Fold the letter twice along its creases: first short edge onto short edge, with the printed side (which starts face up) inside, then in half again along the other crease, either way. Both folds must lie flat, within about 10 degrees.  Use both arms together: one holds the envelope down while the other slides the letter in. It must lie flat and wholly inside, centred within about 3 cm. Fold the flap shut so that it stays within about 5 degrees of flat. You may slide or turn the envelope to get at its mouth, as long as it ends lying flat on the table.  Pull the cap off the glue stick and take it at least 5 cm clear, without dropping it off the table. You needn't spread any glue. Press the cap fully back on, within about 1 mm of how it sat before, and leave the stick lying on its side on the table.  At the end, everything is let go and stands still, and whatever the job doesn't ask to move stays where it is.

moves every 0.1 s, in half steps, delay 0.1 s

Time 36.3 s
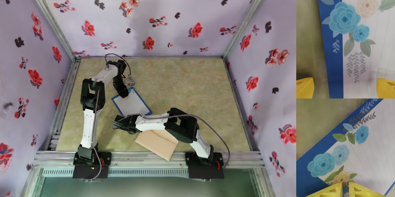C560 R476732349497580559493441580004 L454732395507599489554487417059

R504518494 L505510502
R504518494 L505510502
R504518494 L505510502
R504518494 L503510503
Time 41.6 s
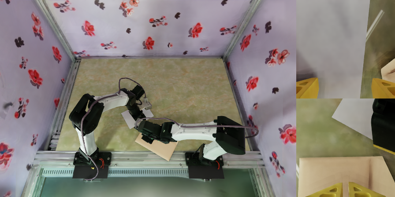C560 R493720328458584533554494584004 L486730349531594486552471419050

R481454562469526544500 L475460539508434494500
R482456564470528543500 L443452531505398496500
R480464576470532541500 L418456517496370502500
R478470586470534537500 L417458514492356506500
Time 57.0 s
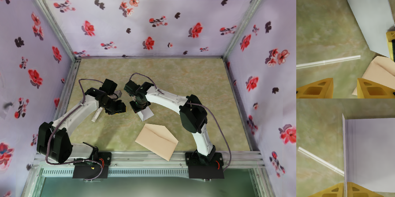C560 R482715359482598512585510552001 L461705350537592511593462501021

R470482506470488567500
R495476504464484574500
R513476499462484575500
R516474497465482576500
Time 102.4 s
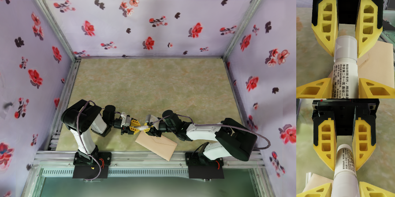C560 R491715329413547514517503599024 L485719330598515484485493401024

R473472514509502511490 L525458513518502486490
R478472516510504509490 L524460516516502487490
R478472516510502509490 L522458517517502488490
R478470516511502511490 L522458517519502488490
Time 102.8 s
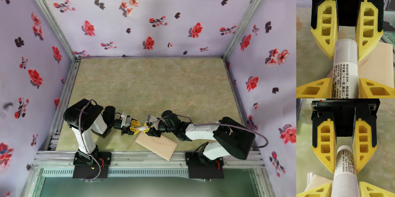C560 R491715329413547513517503599024 L486718329598514484485493401024

R478470516511502511490 L522458517517502488490
R478470516510502509490 L522458517517502488490
R478470516510502509490 L522458517517502488490
R478470516511502511490 L524458516519502488490
R478470516511502511490 L524458516519502488490
R478470516511502511490 L522458517519502488490
R478470516511502511490 L522458517519502488490
R478470516511502511490 L522458517519502488490
R478470516511502511490 L524458516519502488490
R478470516511502511490 L524458516519502488490
R500500500500500500490 L500500500500500500490
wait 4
R499500503500502500537
R499500503500502500537
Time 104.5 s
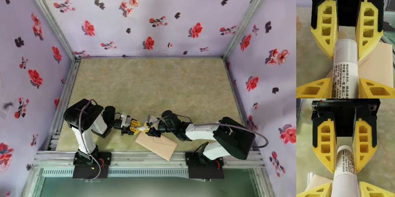C560 R491715329413547514517503598030 L486718329598514484485493401024

R500500500500500500529
hold
hold
hold
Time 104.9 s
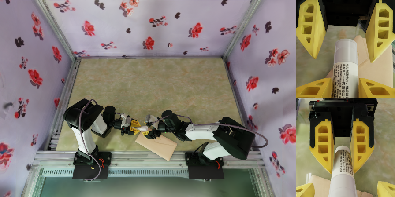C560 R491715329413547515518503598059 L486718329598514484485492401024

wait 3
R516494496
R530486494
R574476486 L481528502478490520490
R611468479502498499500 L460556502454480541490
R638478472505498496500 L437542551471454556490
R644498460502494490500 L423518600500432561490
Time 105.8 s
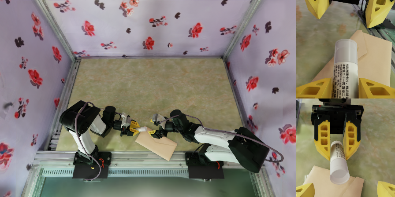C560 R505707330411541521522499597059 L482722331596524490495480402024

R616524455496490486500 L420504623517422566490
R587540450489486485500 L419506621520416568490
R545542448484482487500 L442514599510430554490
R522536454485484489500 L462512586508444540490
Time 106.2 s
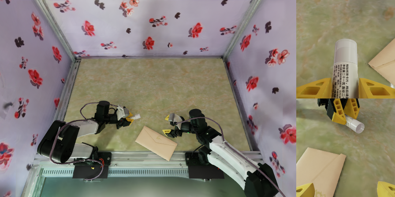C560 R520707328413543524524494597059 L472719349582548531536499407024

R508522464489486494500 L476524562502464525490
R506512473492490497500 L479534548500476515490
R505508481496492500500 L482538534499484509490
R504504483496494500500 L489526526503490503490
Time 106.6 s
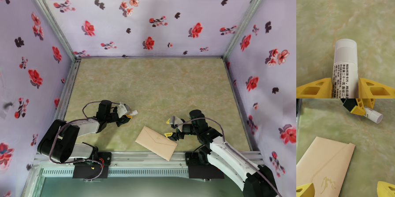C560 R521709325413546519520497598059 L470727354571559539548500412024

R503504488 L494516518504494500490
R503504492 L493520509503496501490
R503502497 L493514505
L493506505
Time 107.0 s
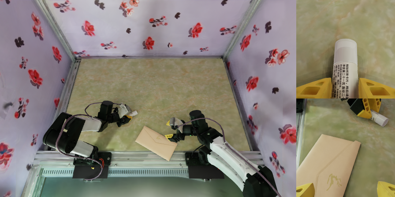C560 R521710324413547516518499598059 L470729355570559540549501413024

L492506501
L492506501
L492506501501496502526
L492506501499496503526
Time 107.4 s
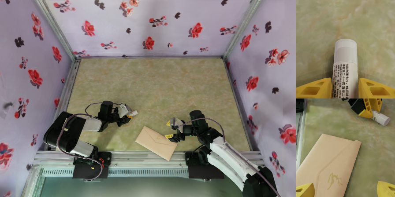C560 R521710324413547516518500598059 L470729355570559540549501413027

L492506501499498503523
L494502502
L496502502
hold
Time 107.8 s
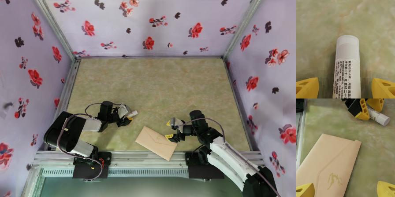C560 R521710324413547516518500598059 L469730355569559541550501413050

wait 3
L497486497
L494474496
L487442490
L485414489
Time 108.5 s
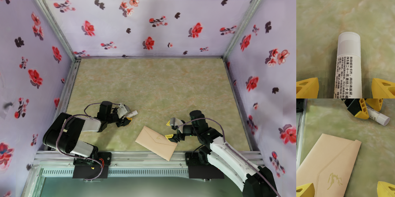C560 R521710324413547516518500598059 L467728355568560541551501414050

L489416489
L494434485497506499500
L498472479491506499500
L500488480489506500500
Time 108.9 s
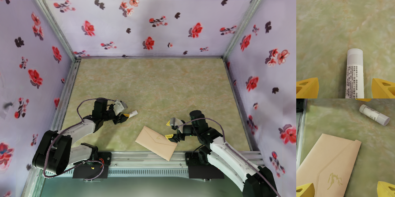C560 R521710324413547516518500598059 L464718355567559544553504415050

L506486489495506498500
L508480494500508496500
L511474500502508495500
L512472502504506494500
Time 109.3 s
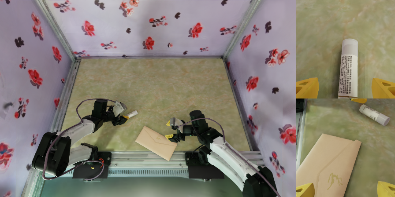C560 R521710324413547516518500598059 L464719353567562541552500415050

L510474502505506496500
L507484501503504497500
L506494498
hold
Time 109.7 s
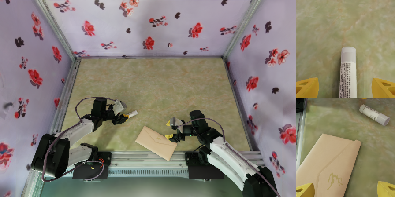C560 R521710324413547516518500598059 L465716353569559541550501414050

hold
hold
hold
R515530511493520468493
R532560519486540436493
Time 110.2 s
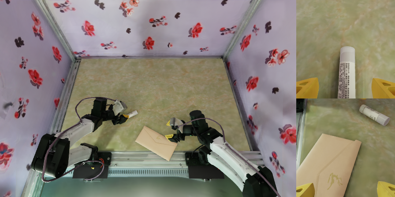C560 R522711324415549518520499598057 L465716353569560541550501414050

R508558492480528406472
R483540470475512391476
R438528472478502398466
R415530484486502410478
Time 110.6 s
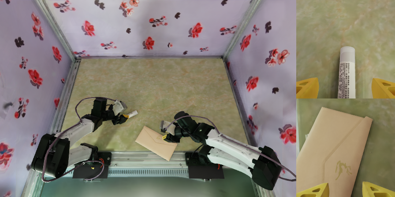C560 R516716319439578511517500598025 L465716353569560541550501414050

R450544491492506434488
R489552489495508452500
R516536496500510474500
R510518502505508485500
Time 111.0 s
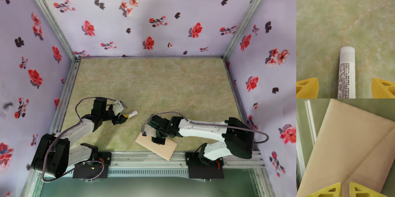C560 R505723316466594504516501599005 L465716353569560541550501414050

R505520502504506490500
R508530499502504490500
R511540500502504488500
R514544496499502487500
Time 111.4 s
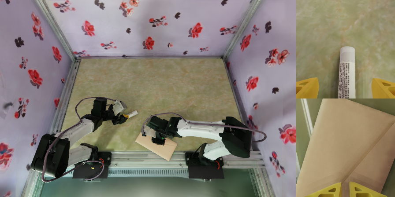C560 R505725317467594505517501599005 L465716353569560541550501414050

R512538497500502489500
R510534498501502491500
R516530496501502491500
R524530494501502491500
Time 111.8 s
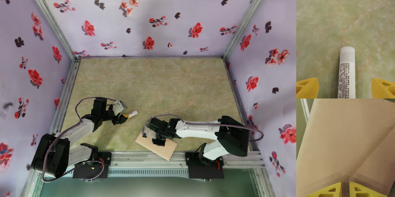C560 R506729316468595505517501598005 L465716353569560541550501414050

R529530492500502489500
R529528492502502488500
R524522494502502488500
R524520494500502489500
